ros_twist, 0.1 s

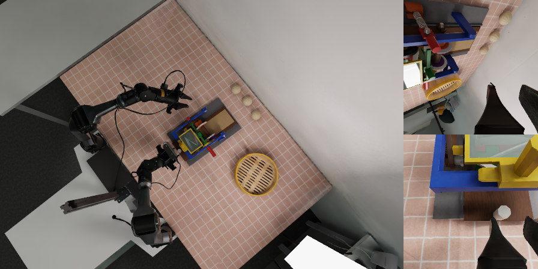R 296 -16 77, 61 -3 -79, -5 -100 -1, 35. L 492 113 244, 60 -51 -62, 80 31 52, 32. Camera 341 -178 1400, 9 11 -99, 78 -63 0

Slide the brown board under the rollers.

right_twist: {linear: {x: 0.000, y: 0.000, z: 0.000}, angular: {x: 0.00, y: 0.00, z: 0.00}}
right_gripper: {position: 0.034}
left_twist: {linear: {x: 0.002, y: -0.001, z: -0.005}, angular: {x: 0.00, y: -0.03, z: 0.02}}
left_gripper: {position: 0.032}
